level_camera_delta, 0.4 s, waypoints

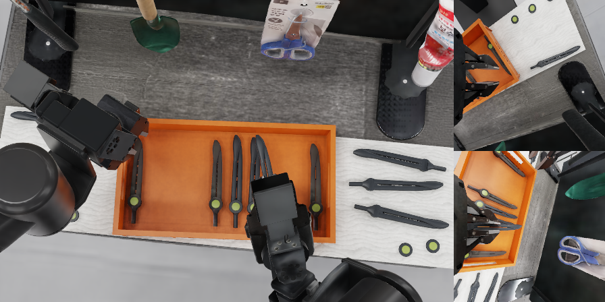R 63 872 129, -8 69 72, 98 -8 18, 13. L -137 852 199, 12 98 15, 54 -19 82, 25. Camera 950, 0 98 21, 100 0 0

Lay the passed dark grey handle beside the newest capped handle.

R507505503498514505487 L472505509497492501499
